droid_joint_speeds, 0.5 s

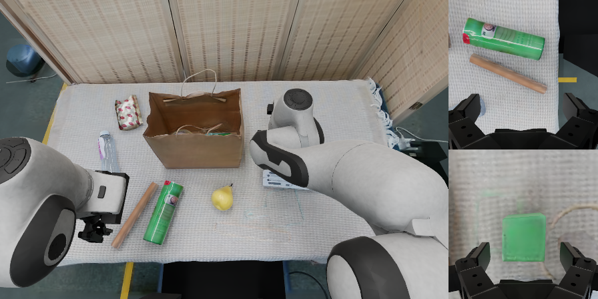R joints -5 28 12 -115 -11 148 -29, 625 -179 81, 10 0 -100, -3 -100 0, 72. L joints 0 -42 0 -154 1 112 44, 325 253 308, 0 1 -100, -100 -1 0, 85. Camera 233 -19 903, 40 2 -91, 5 -100 0

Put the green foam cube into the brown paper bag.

[0.02, 0.09, -0.02, 0.02, -0.03, 0.07, 0.02, 0.16, 0.00, 0.00, 0.00, 0.00, 0.00, 0.00, 0.00, 0.00]
